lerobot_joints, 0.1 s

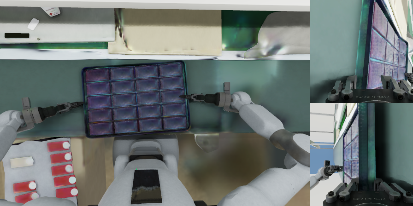R joints -23 29 -69 70 104 -32 -62, 349 -190 35, 10 96 -25, 1 -26 -97, 25. L joints 69 -14 19 -72 -100 39 59, 316 332 34, 27 -86 -42, 13 -40 91, 46. Camera 291 0 950, 3 -5 -100, -1 -100 5
{"right_j1.pos": -22.7, "right_j2.pos": 29.4, "right_j3.pos": -68.5, "right_j4.pos": 70.0, "right_j5.pos": 104.3, "right_j6.pos": -32.0, "right_j7.pos": -61.8, "right_grip.pos": 24, "left_j1.pos": 69.2, "left_j2.pos": -13.7, "left_j3.pos": 18.7, "left_j4.pos": -71.9, "left_j5.pos": -100.2, "left_j6.pos": 38.9, "left_j7.pos": 58.9, "left_grip.pos": 45}

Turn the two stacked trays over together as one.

{"right_j1.pos": -20.9, "right_j2.pos": 29.3, "right_j3.pos": -70.9, "right_j4.pos": 70.0, "right_j5.pos": 105.4, "right_j6.pos": -31.2, "right_j7.pos": -62.0, "right_grip.pos": 0, "left_j1.pos": 68.6, "left_j2.pos": -14.3, "left_j3.pos": 19.0, "left_j4.pos": -71.1, "left_j5.pos": -100.3, "left_j6.pos": 38.6, "left_j7.pos": 58.7, "left_grip.pos": 46}
